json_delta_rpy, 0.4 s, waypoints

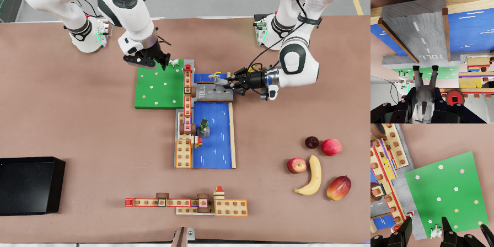R 321 -89 258, -5 12 -99, -30 -95 -10, 48. L 344 212 148, -18 -84 -50, 98 -20 -1, 30. Camera 855 34 1047, -33 -1 -94, 0 100 -2

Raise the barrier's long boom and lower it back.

{"right": {"position": {"x": -15.1, "y": 64.1, "z": -18.4}, "rotation": {"roll": -2.9, "pitch": -1.0, "yaw": 6.8}}, "left": {"position": {"x": 3.8, "y": -42.1, "z": -19.2}, "rotation": {"roll": 0.0, "pitch": -0.5, "yaw": -1.1}, "grip": 0.00}}
